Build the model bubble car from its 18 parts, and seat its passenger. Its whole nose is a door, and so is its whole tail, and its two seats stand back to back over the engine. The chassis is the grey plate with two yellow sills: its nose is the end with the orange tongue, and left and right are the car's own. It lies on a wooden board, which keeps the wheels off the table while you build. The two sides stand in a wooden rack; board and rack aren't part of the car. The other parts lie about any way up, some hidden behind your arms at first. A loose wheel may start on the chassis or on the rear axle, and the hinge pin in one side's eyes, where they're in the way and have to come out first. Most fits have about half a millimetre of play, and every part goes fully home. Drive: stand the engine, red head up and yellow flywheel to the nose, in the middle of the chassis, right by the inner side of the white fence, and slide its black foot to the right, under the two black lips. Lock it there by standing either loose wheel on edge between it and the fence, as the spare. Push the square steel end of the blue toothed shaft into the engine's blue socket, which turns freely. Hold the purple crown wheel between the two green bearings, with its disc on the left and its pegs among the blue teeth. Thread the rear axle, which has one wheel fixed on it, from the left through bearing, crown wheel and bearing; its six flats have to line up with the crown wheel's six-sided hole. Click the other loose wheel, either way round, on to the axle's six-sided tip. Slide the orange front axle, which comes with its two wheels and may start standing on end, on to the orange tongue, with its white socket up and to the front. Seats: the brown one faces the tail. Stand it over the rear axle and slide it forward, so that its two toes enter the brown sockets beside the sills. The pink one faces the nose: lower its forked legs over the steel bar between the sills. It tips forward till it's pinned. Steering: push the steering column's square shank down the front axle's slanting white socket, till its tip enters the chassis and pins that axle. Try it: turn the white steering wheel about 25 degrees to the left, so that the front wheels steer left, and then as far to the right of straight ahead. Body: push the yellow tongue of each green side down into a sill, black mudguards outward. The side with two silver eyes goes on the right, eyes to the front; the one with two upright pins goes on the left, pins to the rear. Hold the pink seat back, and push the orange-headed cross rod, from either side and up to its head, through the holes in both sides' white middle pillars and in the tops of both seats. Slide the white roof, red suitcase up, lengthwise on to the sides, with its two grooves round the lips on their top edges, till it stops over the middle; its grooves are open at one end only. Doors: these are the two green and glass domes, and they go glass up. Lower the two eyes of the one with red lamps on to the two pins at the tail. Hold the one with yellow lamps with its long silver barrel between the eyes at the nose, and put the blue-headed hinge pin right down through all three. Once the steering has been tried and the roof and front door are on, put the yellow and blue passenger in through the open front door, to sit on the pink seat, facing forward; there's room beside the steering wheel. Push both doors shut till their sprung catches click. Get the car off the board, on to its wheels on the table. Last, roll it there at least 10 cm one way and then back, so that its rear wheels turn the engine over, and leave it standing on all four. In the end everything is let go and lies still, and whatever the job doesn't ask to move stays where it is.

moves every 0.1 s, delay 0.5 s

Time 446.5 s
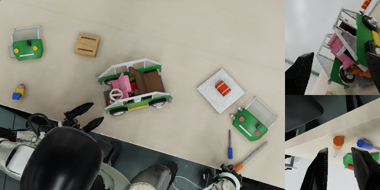C572 R569725261551577538439501579031e535648224 L463700302585492552531587462068e386676278

R504505499
R504506500
R504507502
R505507501
R503504500499501500470
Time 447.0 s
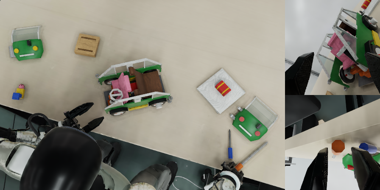C572 R572727264553574542438500578031e537652227 L463700302585492552531587462068e386676278

R501503498499501501470
R499504497498501501484
R499503497499501501485
R499503497499501501485
R499503497
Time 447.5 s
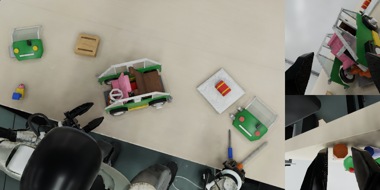C572 R574729265553573542438500578023e538654229 L463700302585492552531587462068e386676278

R499503497
R499503498
R499503498
R499503498
R499502499
R499502499
R498502499
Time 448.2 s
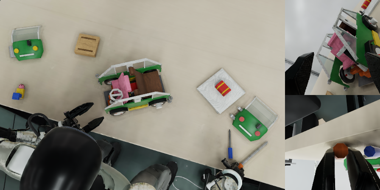C572 R574729265554573542438500579016e538654229 L463700302585492552531587462068e386676278

R499501500
hold
R499501500
R499501499
R499501499
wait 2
R499494500
R499486500
R499481500
R500477504
R502481508503498498490
R503487509503498498490
R504491509503498497490
R506490508504499496490
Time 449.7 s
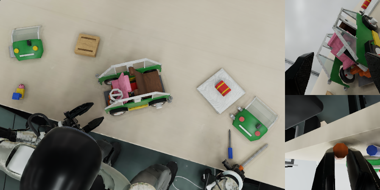C572 R574728263553576539440501580016e538653228 L463700302585492552531587462068e386676278

R506490508504499496490
R506490508504499496490
R504492507503499497490
R503494504502500498490
R502497502
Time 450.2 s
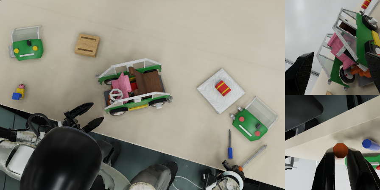C572 R572725262551578538439501579016e536650225 L463700302585492552531587462068e386676278

hold
hold
hold
hold
L503486509
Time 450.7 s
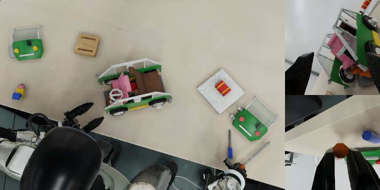C572 R574723264553575540438501579016e536649225 L463700302585492552531587462068e386676278

L507472517
L511467524499502504500
L513471526498504508500
L515477528498504513505
L516480527499503515505
L516486525500501516500
L514490523502500517500
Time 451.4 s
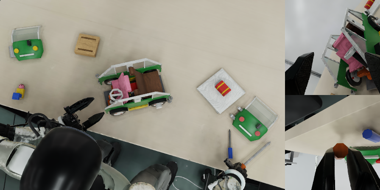C572 R574723264553574541439501579016e536649225 L464694306586494551529588462068e386672280

L512494520502499518500
L510495519503498519500
L509497516503498519505
L508500515502498520505
L508502514501498521505
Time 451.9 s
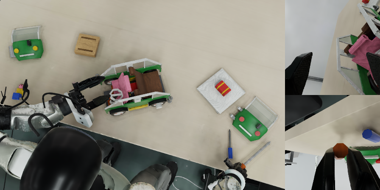C572 R574723264553574541439501579016e536649225 L471685317588512546508592461072e389664287

L508502514501498522500
L506503514500499522500
L506503513498500522500
L506503511497502521500
L507502509496503521500
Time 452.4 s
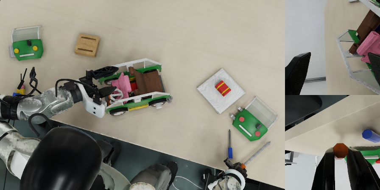C572 R574723264553574541439501579016e536649225 L478683321583534544481592465077e396667296

L507501506496504520500
L507500505496505519500
L507499504496506519500
L507499503497507518500
L507498500497507518500
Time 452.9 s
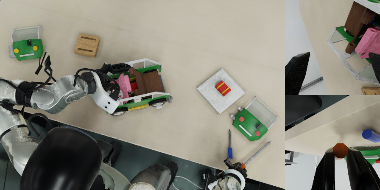C572 R574723264553574541439501579016e536649225 L483684323569561539450579465078e408662306

L507498499497507518500
L507498497498507518500
L507498497498507518500
L506498496500506519500
L506498495502505519500
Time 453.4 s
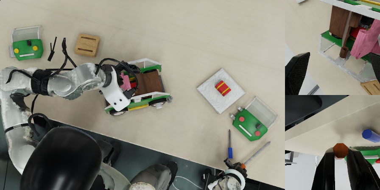C572 R574723264553574541439501579016e536649225 L486687322550583526424556468078e419656309

L504496498503502512500e519480493
L503496499504499509500e517479492
L503498498504498509500
L504500497504498510500
L503496500504498506500
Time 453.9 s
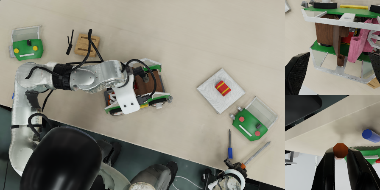C572 R574723264553574541439501579016e536649225 L489689319524595518406528478078e432651310

L503496501505496506500e515484489
L504497501507495507500e519482486
L504500500508495509500
L502499503505495506500
L503494504503496501500
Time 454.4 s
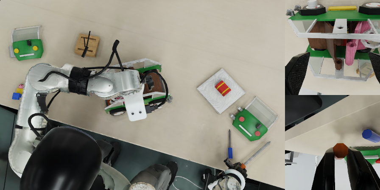C572 R574723264553574541439501579016e536649225 L489692316506597522402510482078e441646307

L503492505502497498500
L504491503502498498500
L504491503502498498500e501492495
L505491503502498497500
L503495502
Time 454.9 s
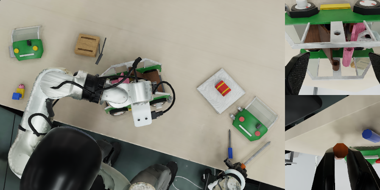C572 R574723264553574541439501579016e536649225 L489694315492595529402498480078e448642303

L502498501
L501498501
L501498500
hold
hold
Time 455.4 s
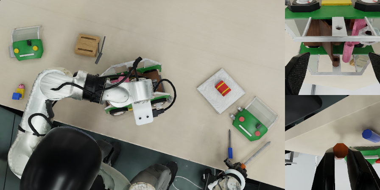C572 R574723264553574541439501579016e536649225 L490692316492595530403499477078e448641302

hold
hold
L499508503499501500488
L497515506499501500488
L496517506499500500493
L498514506
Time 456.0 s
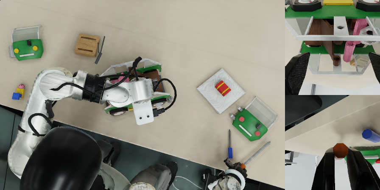C572 R574723264553574541439501579016e536649225 L490692316493595530403500477078e448641302

L499512505e502498498
L499511505e503497497
L498509502
L498508502
L499508502
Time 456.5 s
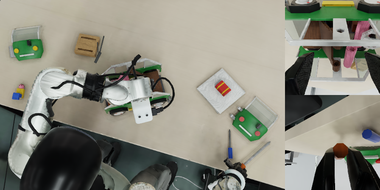C572 R574723264553574541439501579016e536649225 L490696317494596529403501477067e448642303

L499510502
L499510502
L500506502500501501460
L500503501501501500460
L500502501501501500460
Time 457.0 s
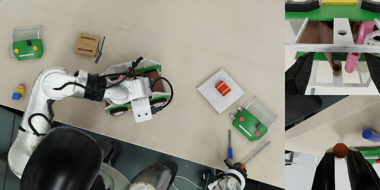C572 R574723264553574541439501579016e536649225 L489699319494595530403502477067e448642303

L499502501500500501466
L499502501500500501479
L499501501500500501485
L499501501500500500485
L499501501500500500485
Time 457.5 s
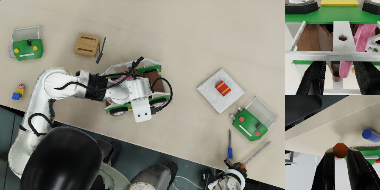C572 R574723264553574541439501579016e536649225 L489702319495596529403501477027e448643304

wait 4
R498483505
R496466509
R492460512501496503490
R487466514500492507490
R485471513500489511490
R484473513501488513490
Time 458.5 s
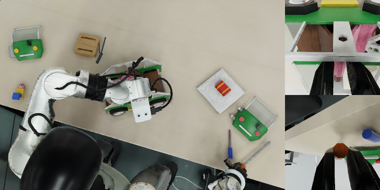C572 R574722264553574541439501579016e536649225 L489702319495596529403501477016e448644304

R483473511502486514490
R480473511503485515490
R479474508504484516490
R478475507504484516490
R478476505504485516490
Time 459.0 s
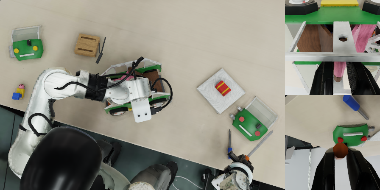C572 R571706269544577546433495574016e530643218 L489702319495596529403501477016e448644304

R476478505504485516490
R474481504504485516490
R474483503504485516490
R473484502504485517490
R472485501504486517490
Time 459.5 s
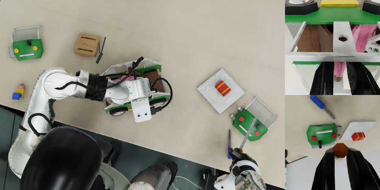C572 R562696273513581557421474556016e529641217 L489702319495596529403501477016e448644304

R470487499504487518490
R468489499504487518490
R466492499504488519490
R463494498503488520490
R460498496503490521490
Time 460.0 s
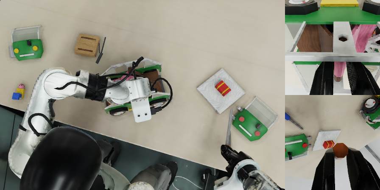C572 R550688275478577560421450535016e530642220 L489702319495596529403501477016e448644304

R457500495502491522490
R456503496503494523490
R456505496503496522490
R468504498503498517490
R469507499503500516490
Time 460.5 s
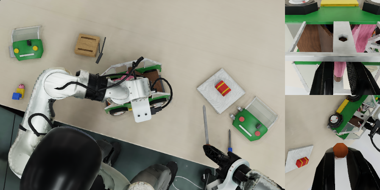C572 R536684274447562558434427518016e531643221 L489702319495596529403501477016e448644304

R467512499503501518490
R469511499503501516490
R471514501503502516490
R471517502503502517490
R477514502503502514490
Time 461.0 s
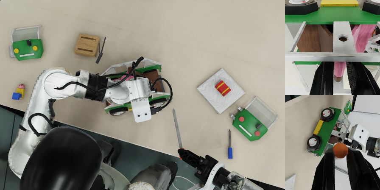C572 R519686272428542554456411511016e531643220 L489702319495596529403501477016e448644304

R483512505503503512490
R486511507503503512490
R486512508503502512490
R490509507503503509490
R495506504502503506490
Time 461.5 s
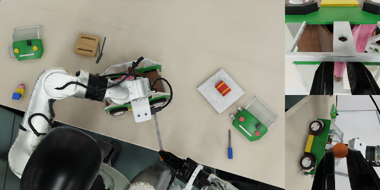C572 R506693272420522556478403508016e534646223 L489702319495596529403501477016e448644304

R497503505501502504490
R497502506500501504490
R497501507500501504490
R497501508500501503490
R497501508
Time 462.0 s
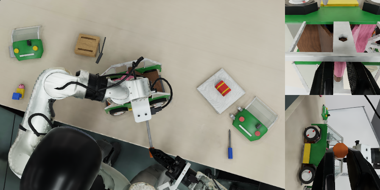C572 R500699274419508558493400504016e538652229 L489702319495596529403501477016e448644304

R497501508501501503490
R498499506
R499499503
R499498501
R499498501
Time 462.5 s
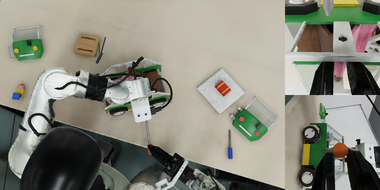C572 R499700277419505559497400503016e539655231 L489702319495596529403501477016e448644304

R498498500
R498498500
R498498500
hold
hold
hold
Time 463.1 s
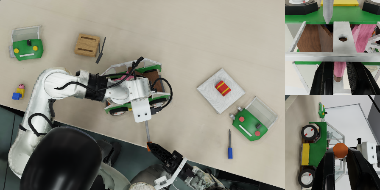C572 R499700279420503559498400502016e540657232 L489702319495596529403501477016e448644304

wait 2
R500500501500497500490
R499499502500495500490
R500499503500493499490
R499499503501492499490
R500500502501494499490
R500500501500497499490
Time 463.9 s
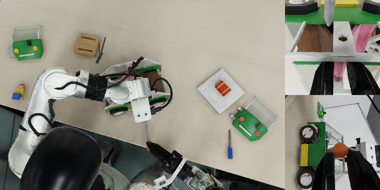C572 R498700279420502560499400502016e540657233 L489702319495596529403501478016e448644304

R501500500
hold
hold
hold
hold
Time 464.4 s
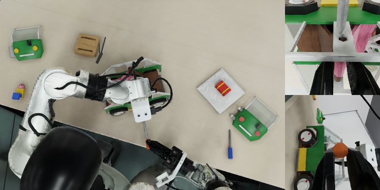C572 R498699280415501553500400502016e540658235 L489702319495596529403501478016e448644304

hold
hold
hold
R499500501501500500490
R498501502502499500490
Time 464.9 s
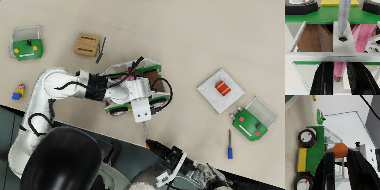C572 R498699280415501552500400502016e540658235 L489702319495596529403501478016e448644304

R497501505
R497501507
R498500509
R498499510
R498499510
R498499510
R499499507
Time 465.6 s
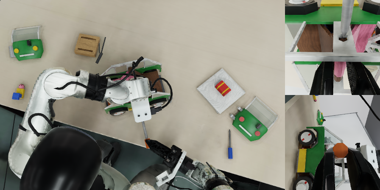C572 R497700281414501551499400500016e540658236 L489702319495596529403501478016e448644304

R498500507
R498500508
R498500507
R499499504
R499499502
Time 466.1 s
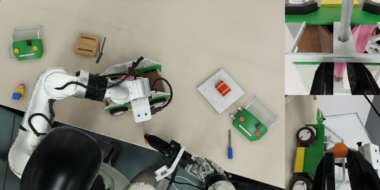C572 R497700284414501551498400500016e540659238 L489702319495596529403501478016e448644304

hold
hold
hold
R499499506
R498499510
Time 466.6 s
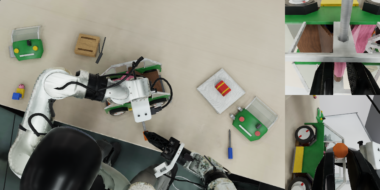C572 R496700286414501551498400500016e540660239 L489702319495596529403501478016e448644304

R497499513
R497499514
R498499509
R499499508
R498499508
R498500510
R498500510
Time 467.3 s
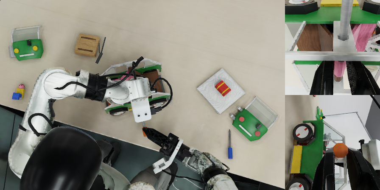C572 R495700290414501551499400500016e540661241 L489702319495596529403501478016e448644304

R498499509
R498499509
R499499506
R500499504
hold
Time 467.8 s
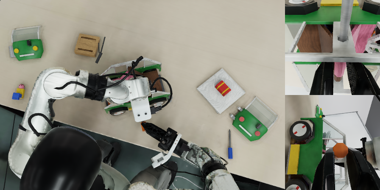C572 R494700293414501551499400500016e540662244 L489702319495596529403502477016e448644304

hold
hold
hold
hold
hold
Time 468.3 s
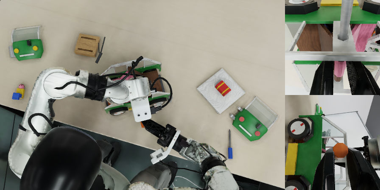C572 R494700296414501551499400500016e540663246 L489702319495596529403502477016e448644304

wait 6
R499500504499500501490
R498500509
R497500512
R497500514 L500501498
R498500512 L500501498
R499500510 L500501498
R499500509 L500501498
R498500509 L500501498
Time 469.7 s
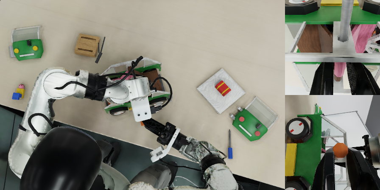C572 R493700298414501551500400501016e540663247 L489701320495595529403502477016e448644304

R498500509 L500502498
R499500509500501501490 L500502498
R499500506 L500501498
R500500503 L500501498
L500501498
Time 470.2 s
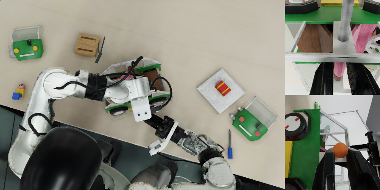C572 R492700302414501551500400501016e539665250 L489701320495595529403502476016e448644304

L500501498
L500501498
L500501498
L500501498
L500502498
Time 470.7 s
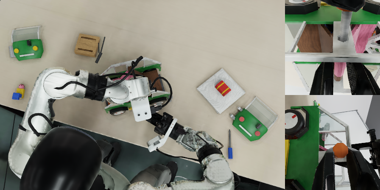C572 R492700305414500551501400502016e539665252 L489701320495595529403502477016e448644304

L500502498
L500501498
L500501498
L500502498
L500502498
L500501498
R500500503 L500501498
R499500506 L500501498
R499500509501500499490 L500501498
R499500510 L500501498
R499500510 L500501498
R499500510 L500501498
R499499509 L500501498
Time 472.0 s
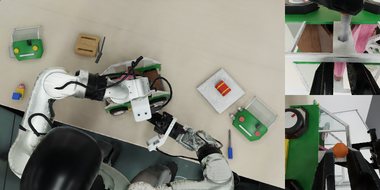C572 R492700305414500552501400502016e539666253 L489701320495595529403502477016e448644304

R499499510
R500499507
R500499507
R499500508
R500500508
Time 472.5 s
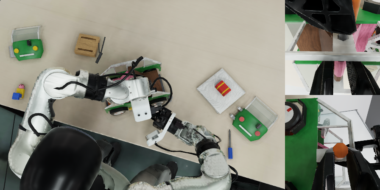C572 R491700309414500551501400501016e538667256 L489702320495595530403502477016e448644304

R500500506
R501499504
R501499504
R500499504
R500499504
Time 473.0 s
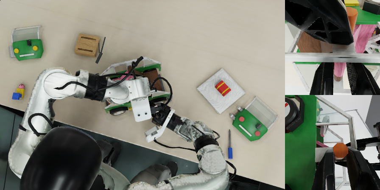C572 R490700311414499551502400501016e537668258 L489702320495595530403502477016e448644304

R501499504
R501499504
R501499504
R500499504
R501499504
R500499504
R501499504
R501499504
R501500502
R501500500500500500490
R501500500500500500514
R501500500499500500507
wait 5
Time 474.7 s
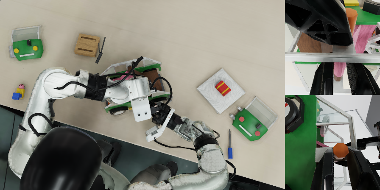C572 R490700312414499551502400502021e537668258 L489702320495595530403502476016e448644304

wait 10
R506500497
R510500494
R512502492
R506504491
R505506491
R505505491
R506506491
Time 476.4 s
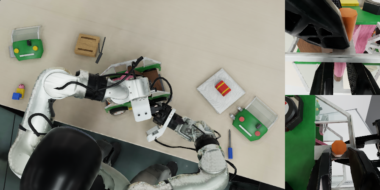C572 R492699312415499552502400502022e537667258 L489702320495595530403502476016e448644304

R506506491
R506506491
R505506492
R502507493
R500507494
